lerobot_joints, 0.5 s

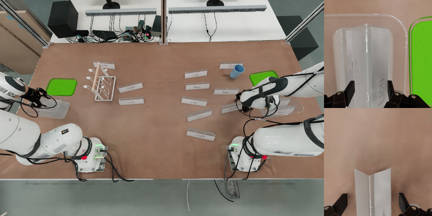R joints -9 4 1 -170 6 174 65, 309 -572 7, 0 0 -100, -98 -21 0, 88. L joints 27 9 20 -140 -6 147 -31, 321 887 84, -1 -2 -100, 99 -11 -1, 60. Camera -53 22 936, 35 1 -94, -1 -100 -1
{"right_j1.pos": -8.8, "right_j2.pos": 4.2, "right_j3.pos": 0.9, "right_j4.pos": -169.8, "right_j5.pos": 6.0, "right_j6.pos": 174.0, "right_j7.pos": 64.7, "right_grip.pos": 99, "left_j1.pos": 27.1, "left_j2.pos": 8.9, "left_j3.pos": 19.8, "left_j4.pos": -139.9, "left_j5.pos": -6.4, "left_j6.pos": 147.0, "left_j7.pos": -30.8, "left_grip.pos": 68}

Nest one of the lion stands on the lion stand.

{"right_j1.pos": -8.8, "right_j2.pos": 4.2, "right_j3.pos": 0.9, "right_j4.pos": -169.8, "right_j5.pos": 6.0, "right_j6.pos": 174.0, "right_j7.pos": 64.7, "right_grip.pos": 100, "left_j1.pos": 27.5, "left_j2.pos": 8.7, "left_j3.pos": 19.5, "left_j4.pos": -140.3, "left_j5.pos": -6.4, "left_j6.pos": 147.3, "left_j7.pos": -30.8, "left_grip.pos": 22}
